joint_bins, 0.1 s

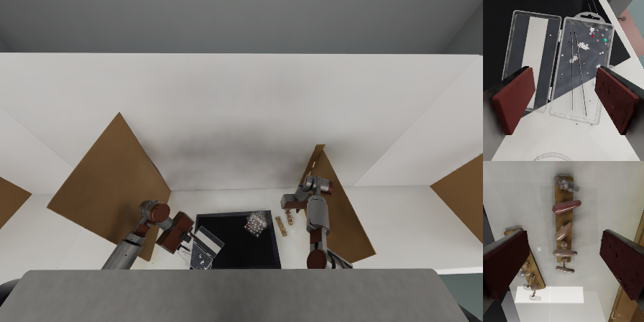R joints 120 -107 -57 -61 -29 82 -21, 469 -307 72, 0 0 -100, 3 -100 0, 59. L joints -82 -94 112 -105 -19 100 92, 287 228 108, -18 -39 -90, -90 44 -1, 50. Torso joints 252. Base. Camera 63 -3 970, 66 -1 -75, -1 -100 1

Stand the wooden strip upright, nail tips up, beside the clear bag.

128 127 125 117 128 140 127 179 128 128 128 128 128 128 128 154 128 128 128 128
